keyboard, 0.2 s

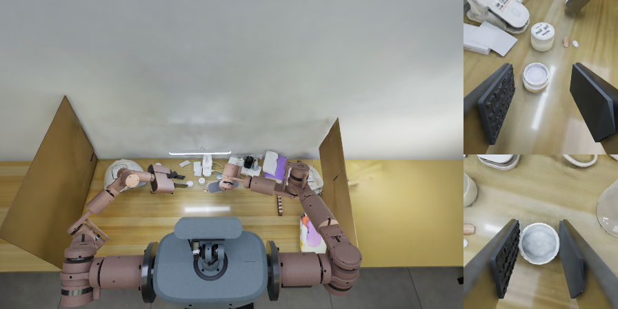R -38 1349 705, -13 87 48, 96 0 27, 31. L -222 1317 701, 71 66 25, 35 -3 -94, 46. Camera 1380, 2 83 55, 100 -2 0

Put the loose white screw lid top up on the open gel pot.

R> a13 r19 s7 k1 e2 j4 x6 L> a12 r20 s14 k2 l9 z7
